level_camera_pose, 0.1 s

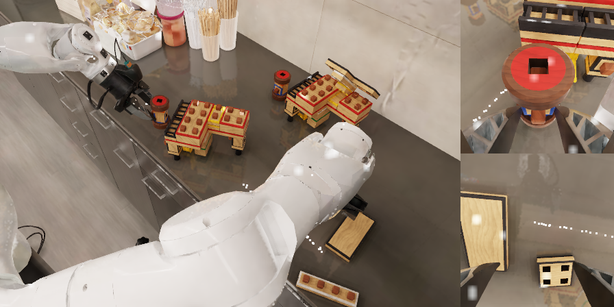R 218 722 435, 16 96 24, -80 -1 59, 74. L -213 733 736, 64 76 -11, -15 -2 -99, 31. Camera 807, 0 78 63, 100 0 0
R555681359516596524420499559074 L447683434564576489485498401031

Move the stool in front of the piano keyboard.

R561683354516596522422499562075 L447683430566574484478498403001
